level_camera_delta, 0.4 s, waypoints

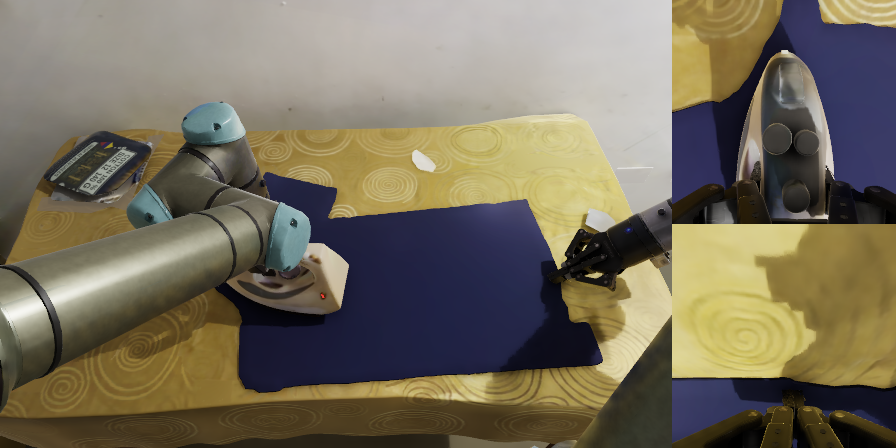R 361 758 472, -71 71 -3, 4 0 -100, 2. L -168 681 485, 9 100 -1, 19 -1 98, 44. Camera 775, -6 77 64, 100 7 0

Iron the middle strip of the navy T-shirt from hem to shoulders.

R500502500500500500499 L475500500500500501460
